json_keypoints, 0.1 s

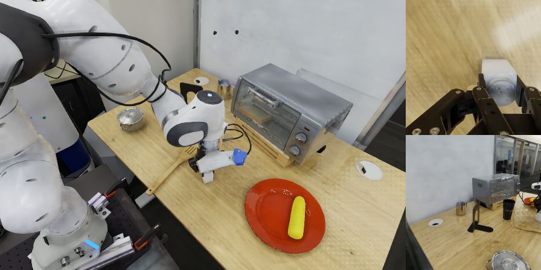R 436 -119 45, 0 0 -100, -91 41 0, 35. Camera 107 -468 732, 46 53 -71, 75 -66 0
{"arm": {"points": [435.6, -118.7, 164.6, 460.8, -130.2, 44.6, 410.2, -107.7, 44.6]}}

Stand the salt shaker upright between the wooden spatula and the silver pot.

{"arm": {"points": [433.4, -117.2, 164.7, 442.4, -121.7, 44.7, 424.1, -113.6, 44.7]}}
